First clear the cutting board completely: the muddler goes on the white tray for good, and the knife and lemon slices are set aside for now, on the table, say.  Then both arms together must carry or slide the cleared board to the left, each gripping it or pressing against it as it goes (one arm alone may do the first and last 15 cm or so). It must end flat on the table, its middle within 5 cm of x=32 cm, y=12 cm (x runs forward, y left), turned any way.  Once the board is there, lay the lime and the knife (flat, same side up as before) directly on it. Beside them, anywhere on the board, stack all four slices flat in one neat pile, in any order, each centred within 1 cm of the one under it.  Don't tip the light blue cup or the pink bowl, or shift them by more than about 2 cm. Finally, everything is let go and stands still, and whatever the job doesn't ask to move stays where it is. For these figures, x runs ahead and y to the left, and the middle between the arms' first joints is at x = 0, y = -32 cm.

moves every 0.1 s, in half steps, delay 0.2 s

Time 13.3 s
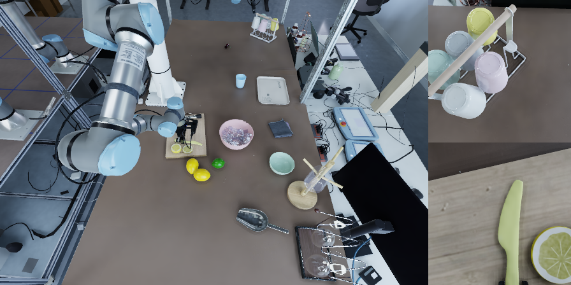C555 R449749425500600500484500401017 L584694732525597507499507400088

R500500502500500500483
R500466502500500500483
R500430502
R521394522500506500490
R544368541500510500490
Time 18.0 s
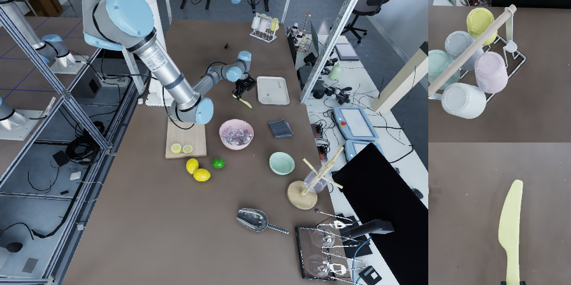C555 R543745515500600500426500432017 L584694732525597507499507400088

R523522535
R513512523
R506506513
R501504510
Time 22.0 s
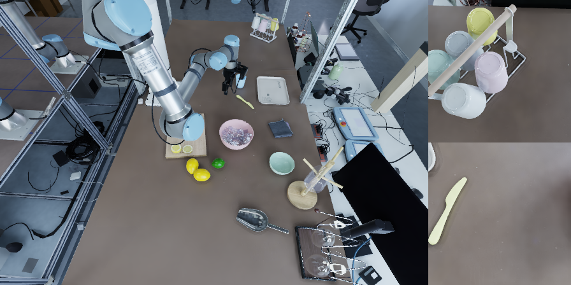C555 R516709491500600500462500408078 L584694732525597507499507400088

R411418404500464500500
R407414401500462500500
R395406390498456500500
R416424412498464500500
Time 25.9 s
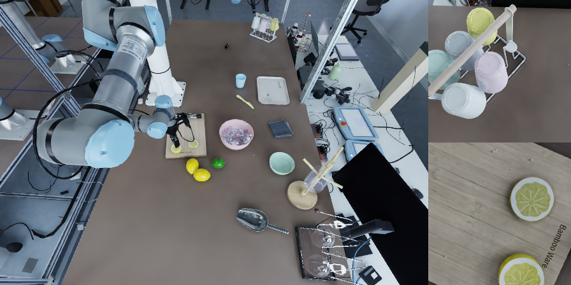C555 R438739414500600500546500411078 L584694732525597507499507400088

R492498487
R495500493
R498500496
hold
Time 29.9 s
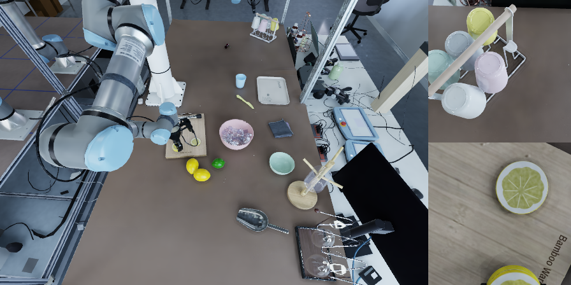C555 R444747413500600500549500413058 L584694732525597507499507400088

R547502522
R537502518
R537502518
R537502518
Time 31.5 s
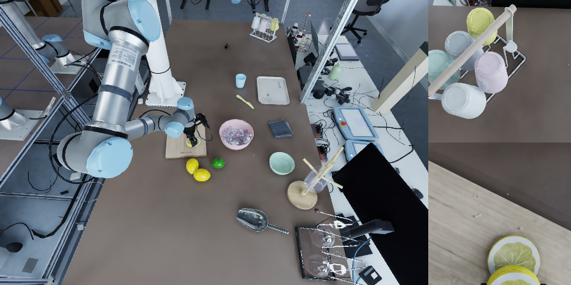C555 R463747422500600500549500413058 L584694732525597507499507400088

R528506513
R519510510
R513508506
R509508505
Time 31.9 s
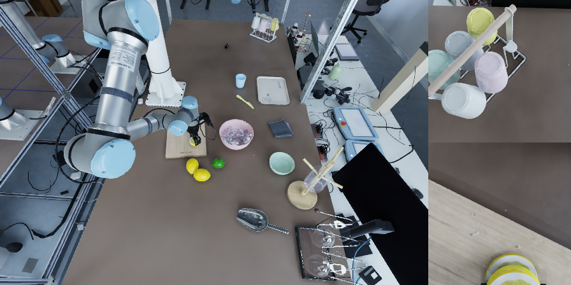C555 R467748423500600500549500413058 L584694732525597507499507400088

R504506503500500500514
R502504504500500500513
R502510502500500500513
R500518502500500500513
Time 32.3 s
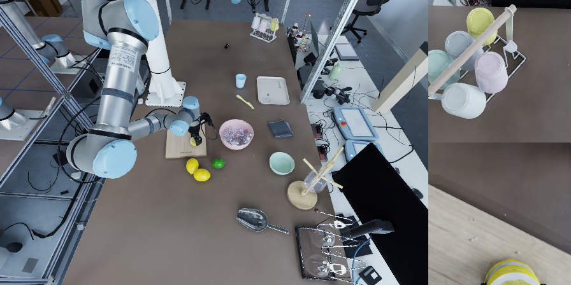C555 R468748424500600500549500413058 L584694732525597507499507400088

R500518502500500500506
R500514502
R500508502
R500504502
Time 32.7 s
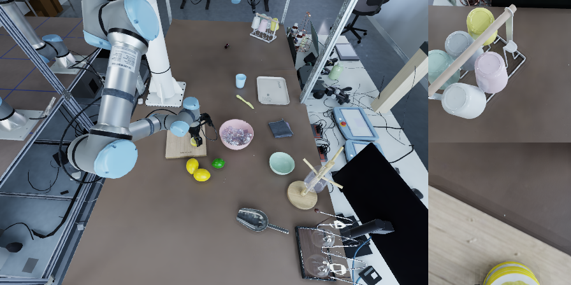C555 R468750424500600500549500413072 L584694732525597507499507400088

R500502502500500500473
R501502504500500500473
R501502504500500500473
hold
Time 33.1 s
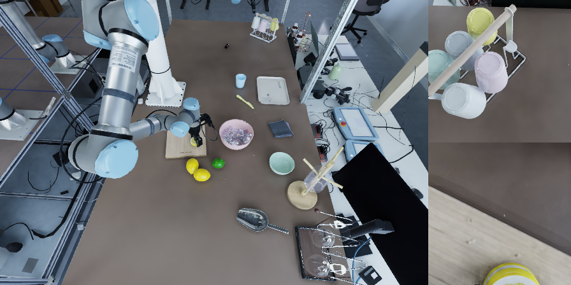C555 R468750424500600500549500413071 L584694732525597507499507400088

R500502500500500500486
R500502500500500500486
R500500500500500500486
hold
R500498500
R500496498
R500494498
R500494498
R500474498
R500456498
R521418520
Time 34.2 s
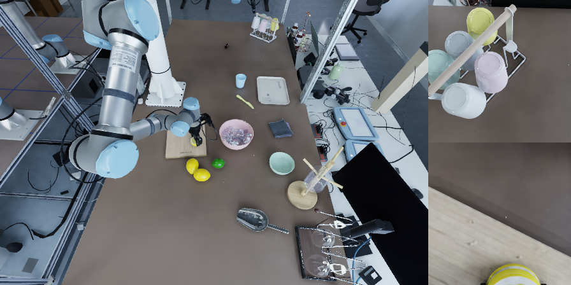C555 R469750424500600500549500413059 L584694732525597507499507400088

R542388541
R569376570
R591374593
R577404579
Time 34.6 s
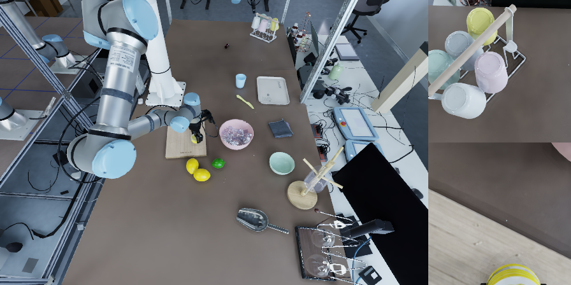C555 R472740427500600500549500413059 L584694732525597507499507400088

R584406586
R591408593
R600400604
R581420584
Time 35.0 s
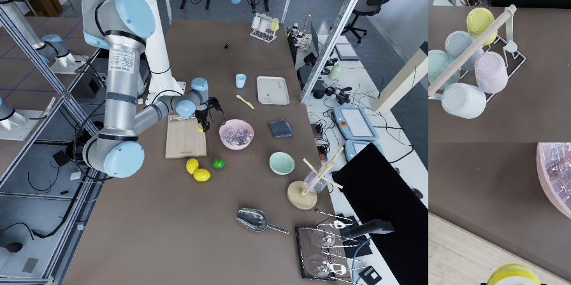C555 R482729438500600500549500413059 L584694732525597507499507400088

R586416590
R591412593
R602402604
R581422582
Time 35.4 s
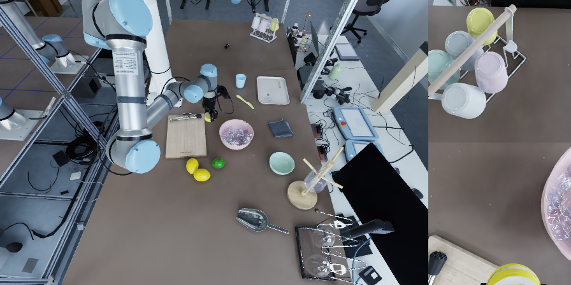C555 R492718450500600500549500413059 L584694732525597507499507400088

R558444557
R534466532
R518482514
R509490505
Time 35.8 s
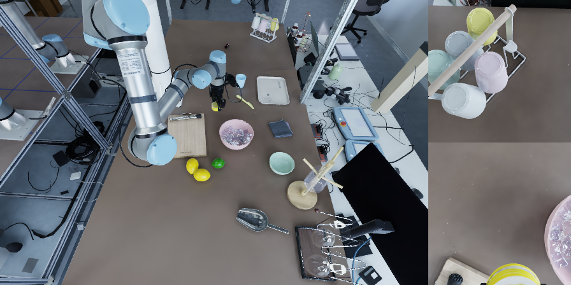C555 R501710459500600500549500413059 L584694732525597507499507400088

R504496501
hold
hold
hold
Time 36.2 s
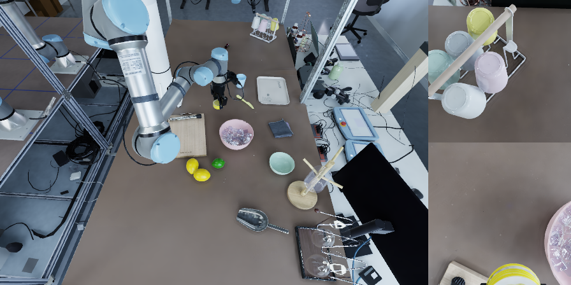C555 R503709460500600500549500413059 L584694732525597507499507400088

hold
R504508503
R523526519
R550554542
R580586571
R605616597
R626638619
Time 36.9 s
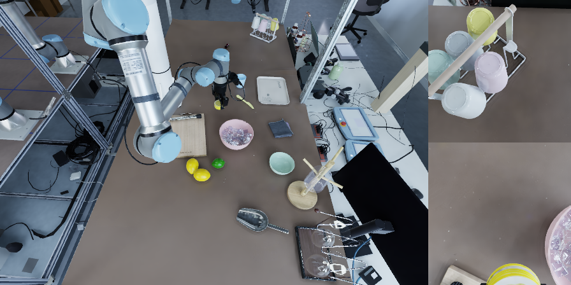C555 R507713463500600500549500413059 L584694732525597507499507400088

R636650636
R638654648
R632650651
R619638646
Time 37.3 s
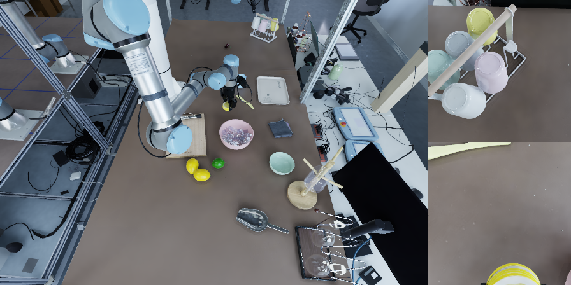C555 R522729477500600500549500413059 L584694732525597507499507400088

R604620634
R581598615
R558572587
R536546558
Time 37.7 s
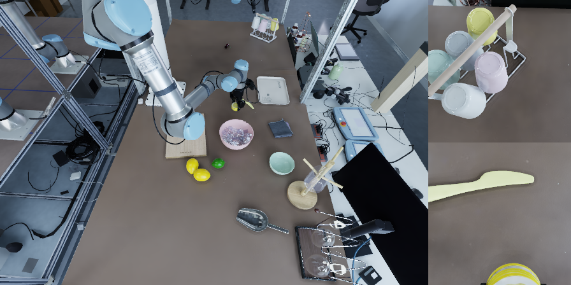C555 R536745493500600500549500413059 L584694732525597507499507400088

R519526536
R509514521
R502506512
R499502508
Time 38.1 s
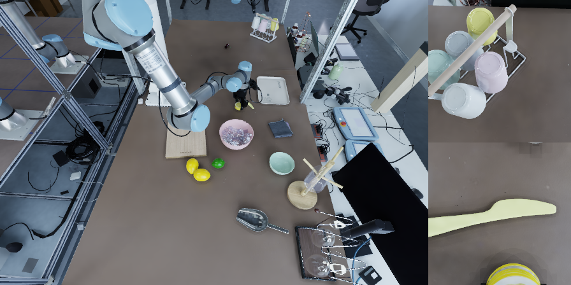C555 R541751499500600500549500413059 L584694732525597507499507400088

R499500504
hold
hold
R498498496
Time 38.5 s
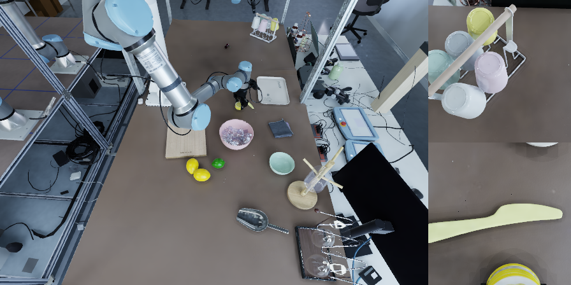C555 R541751501500600500549500413059 L584694732525597507499507400088

R498498496
R498498496
R499500494
R499502496
hold
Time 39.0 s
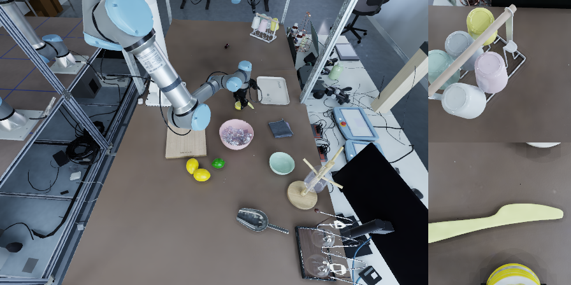C555 R541751501500600500549500413059 L584694732525597507499507400088

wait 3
R502512500
R502524500
R502524502
R501520504
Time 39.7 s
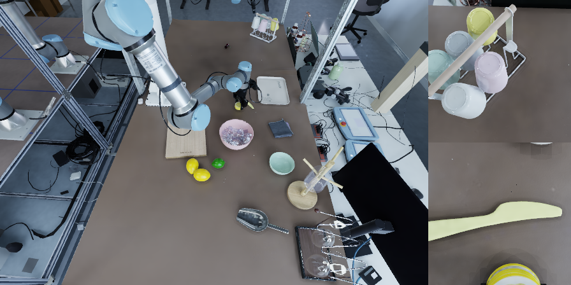C555 R541752500500600500549500413059 L584694732525597507499507400088

R499512506
R499506506
R499502504
R501500504500500500515
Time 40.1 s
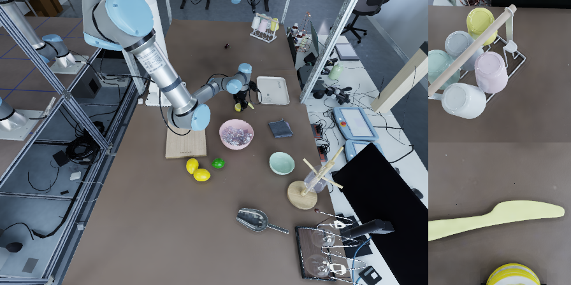C555 R541754500500600500549500413059 L584694732525597507499507400088

R501500504500500500515
R498500502500500500515
R498500500500500500515
R500454500500500500508
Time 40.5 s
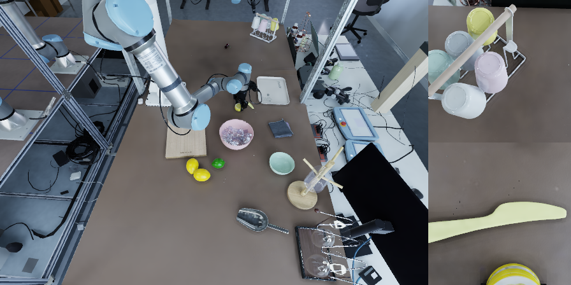C555 R541755500500600500549500413066 L584694732525597507499507400088

R500408500
R472370489500504500500
R446348475500510500500
R406352460500516500482
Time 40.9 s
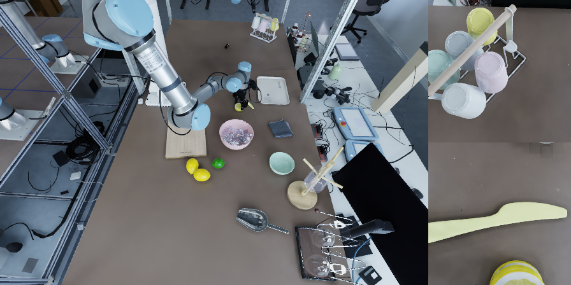C555 R540750501500600500549500413074 L584694732525597507499507400088

R417388462500514500482
R397400455500518500482
R383406452500520500490
R362404447500522500495
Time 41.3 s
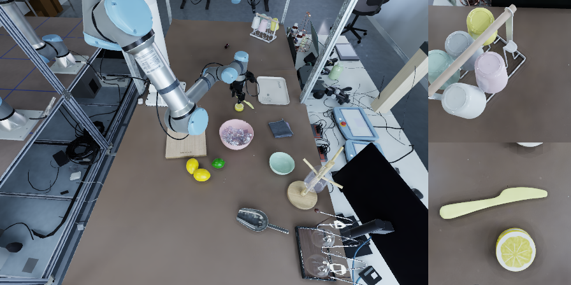C555 R531732497500600500544500410060 L584694732525597507499507400088

R388424458500518500500
R379420455500520500500
R375416451500520500500
R360406447500522500500
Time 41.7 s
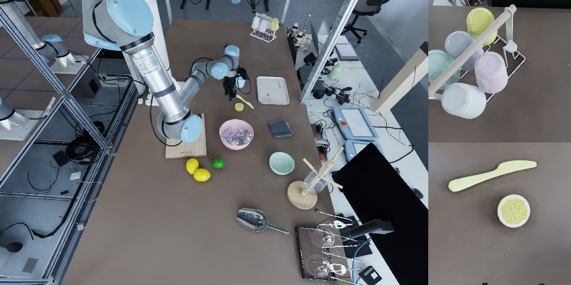C555 R517722492500600500537500407056 L584694732525597507499507400088

R388424456500518500500
R381420453500520500500
R413442465500514500500
R438458474500510500500
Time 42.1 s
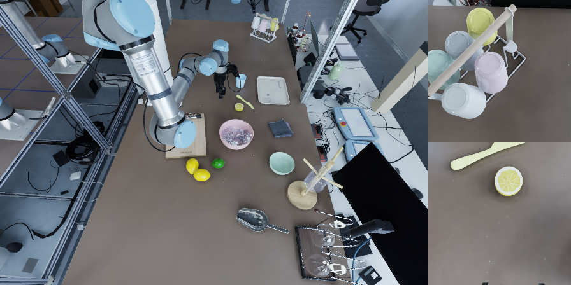C555 R502712487500600500529500404055 L584694732525597507499507400088

R463476482
R483486490
R491494493
R495496495
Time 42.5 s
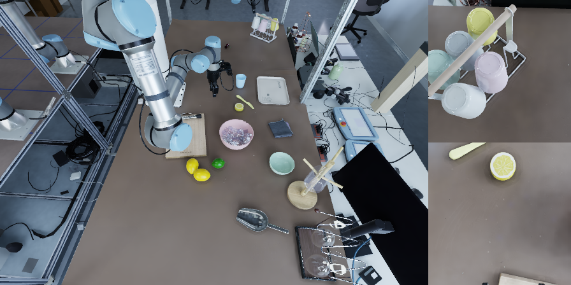C555 R495708484500600501525500403055 L584694732525597507499507400088

R498498496
hold
hold
hold
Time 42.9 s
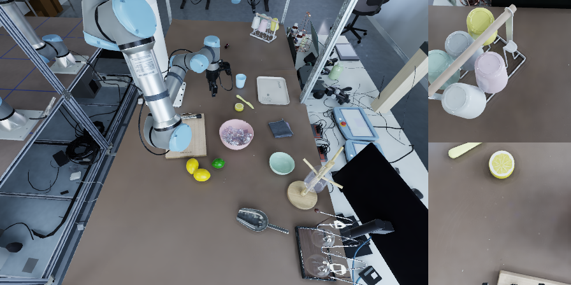C555 R494707484500600500525500403055 L584694732525597507499507400088

hold
R488518498500502500500
R450560486498506500500
R395612471498510500500
R341652452498516500500
R302666434500518500500
R338630444500516500500
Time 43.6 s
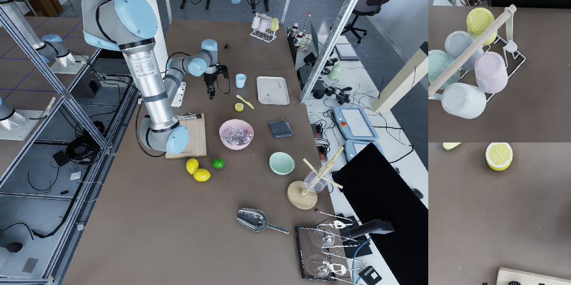C555 R487716482500600499522499402055 L584694732525597507499507400088

R341610442502516500500
R375578451502512500500
R413552465502508500500
R445530479
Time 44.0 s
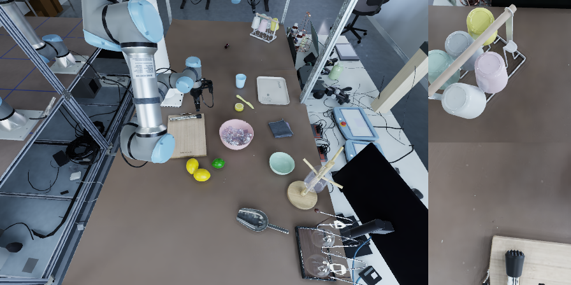C555 R466732474500600499515499401055 L584694732525597507499507400088

R470516490
R485506496
R494502499
hold
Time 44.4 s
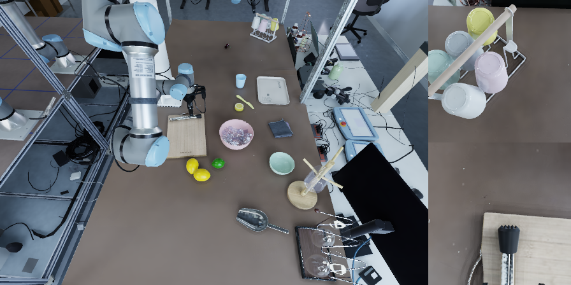C555 R460736472500600500513500401055 L584694732525597507499507400088

hold
hold
hold
R505526505500504500500
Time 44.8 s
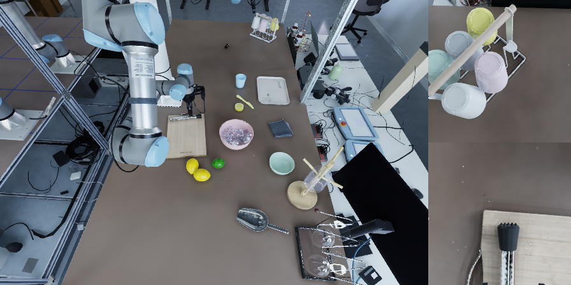C555 R459736472500600500513500401055 L584694732525597507499507400088

R515576510500510500500
R520602514500512500500
R518590512500510500500
R513566508500508500500
R509538505
R504520501
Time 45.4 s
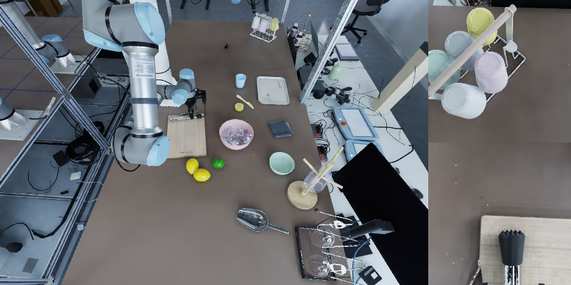C555 R461746473500600500509500400055 L584694732525597507499507400088

R502510502
R502506500
hold
hold
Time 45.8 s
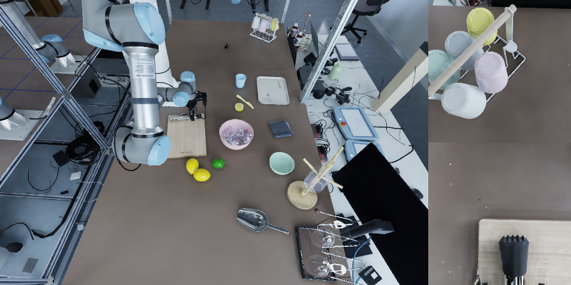C555 R461748473500600500508500400055 L584694732525597507499507400088

hold
hold
hold
R500498500500500500460
R500498500500500500460
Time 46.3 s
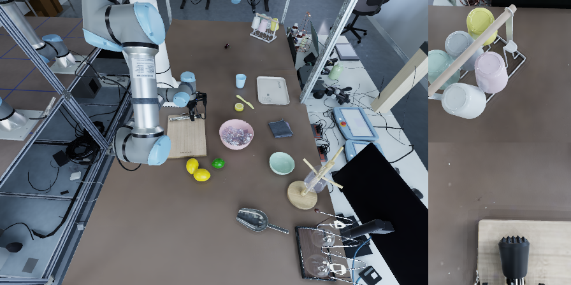C555 R462749473500600500508500400055 L584694732525597507499507400088

R500498500500500500460
hold
R500498500500500500460
R500498500500500500473
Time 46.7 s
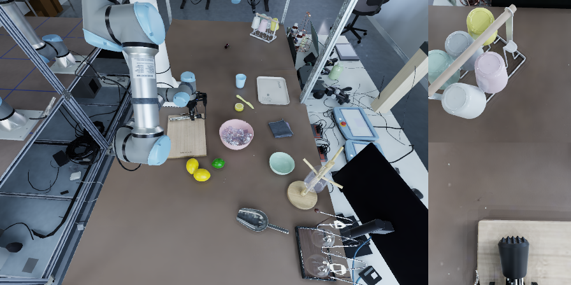C555 R462749473500600500508500400027 L584694732525597507499507400088

R500500500500500500478
R500500500500500500478
R500476500500500500478
R500450500
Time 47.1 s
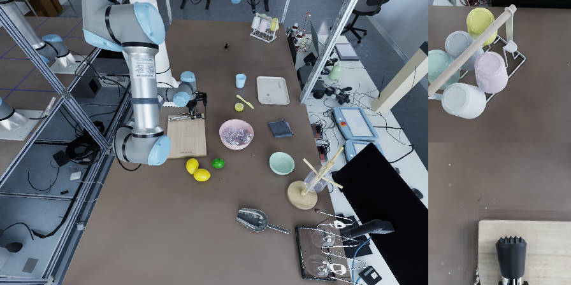C555 R462748473500600500508500400022 L584694732525597507499507400088

R528412513502512498490
R555384523504526498490
R574388531505534495490
R583400536505538495490
R583418536505538495490
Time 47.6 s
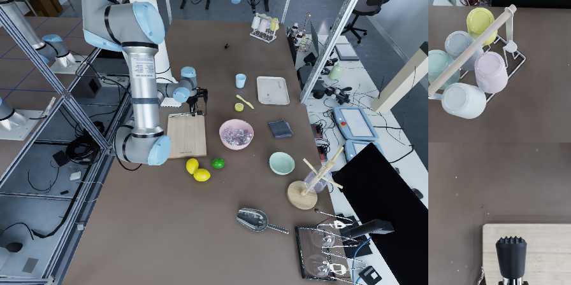C555 R465738475501600501502501400022 L584694732525597507499507400088

R583432536505538495490
R600426544507544493490
R620416553509552491490
R639406559509558491490
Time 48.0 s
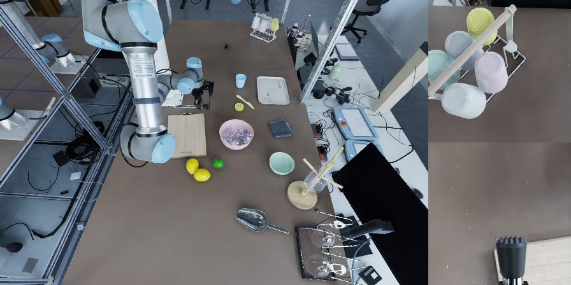C555 R474729479503600503488503401022 L584694732525597507499507400088

R611426546507548493490
R619420549507550493490
R624418553507552493490
R639408559507556493490
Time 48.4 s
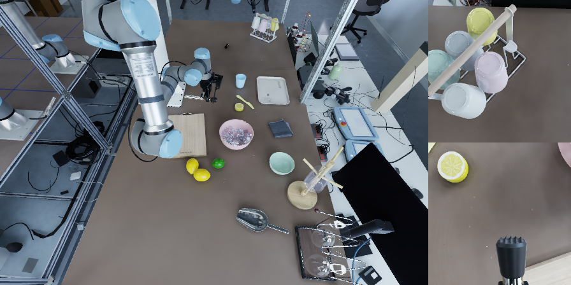C555 R490718486508600505465508407022 L584694732525597507499507400088

R611426546505544493490
R617420550507548493490
R624416553507550493490
R637408559509556491490
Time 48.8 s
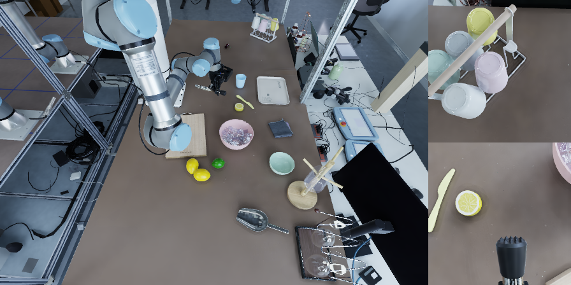C555 R503709491511599506448511415022 L584694732525597507499507400088

R611426546507544493490
R617420550507548493490
R624416553507550493490
R637408559507556493490
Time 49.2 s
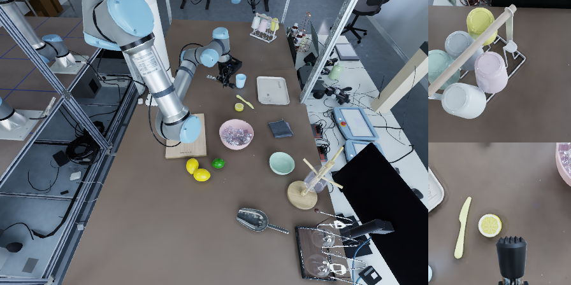C555 R520698498516598506431516429022 L584694732525597507499507400088

R611426546507544493490
R617420550507548493490
R623416551507550493490
R598432542505540493490
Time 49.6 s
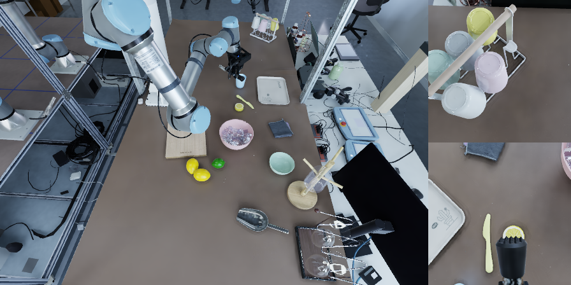C555 R534689504520598505419520445022 L584694732525597507499507400088

R573450531503530496490
R543470519502518498490
R523484509502508498490
R511492505
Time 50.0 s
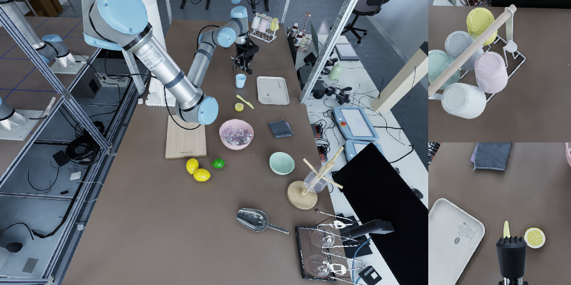C555 R545681509523597504412523459022 L584694732525597507499507400088

R506496501
R504498501
hold
hold
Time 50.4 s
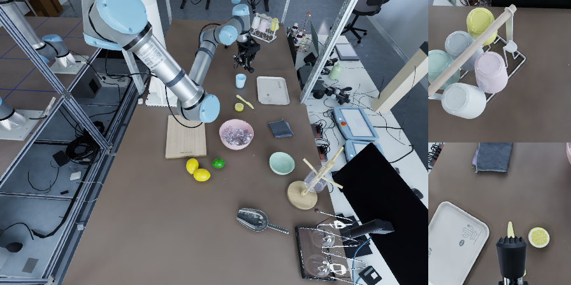C555 R546680509524597504411523461022 L584694732525597507499507400088

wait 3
R502506502
R515518510500504500490
R535536524500508500490
R560558541500514500490
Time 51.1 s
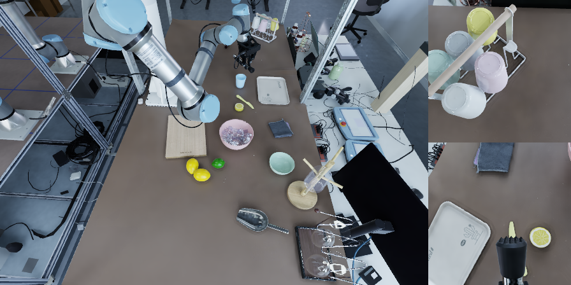C555 R547680510524597504411524461022 L584694732525597507499507400088

R584582558502518500490
R601606568502522498490
R616628574504526498490
R625648577504528498490
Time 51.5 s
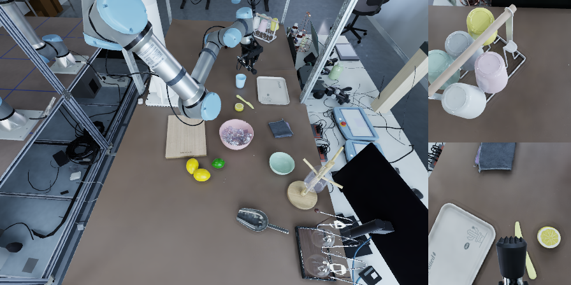C555 R555688514525597503409524466022 L584694732525597507499507400088

R628662574503532496490
R625672567505534495490
R618678558505534495490
R607678547505534495490
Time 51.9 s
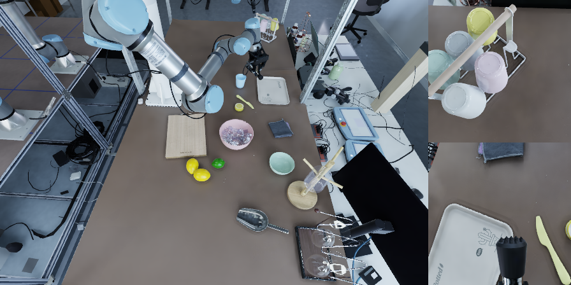C555 R571705523526596501406526478022 L584694732525597507499507400088

R591674535505534495490
R578664524505532495490
R562650514505530495490
R547632506505528495490
